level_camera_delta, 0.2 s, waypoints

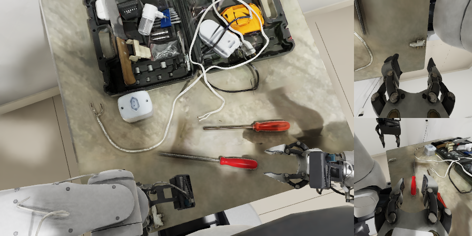R 206 688 24, -96 26 9, 9 0 100, 45. L -72 722 -85, 11 99 -13, 21 -15 -97, 69. Camera 814, 0 98 18, 100 0 0

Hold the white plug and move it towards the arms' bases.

done
